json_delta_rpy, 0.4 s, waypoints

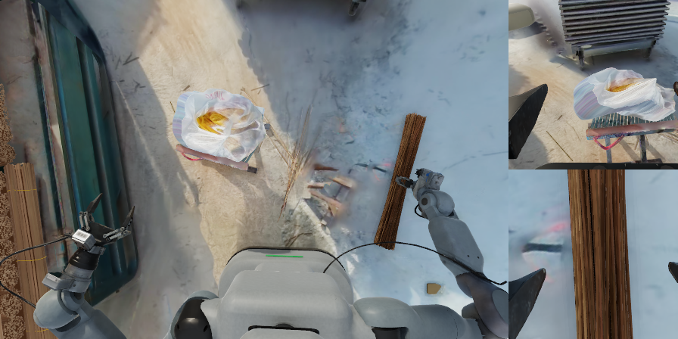R 373 -557 119, 33 -10 -94, -27 -96 1, 101. L 296 465 684, 91 -34 -25, -36 -93 -3, 101. Camera 324 -3 1412, 7 11 -99, 0 -99 -11

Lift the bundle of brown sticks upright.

{"right": {"position": {"x": -4.9, "y": 2.1, "z": -98.2}, "rotation": {"roll": 0.4, "pitch": 0.0, "yaw": 0.5}}}
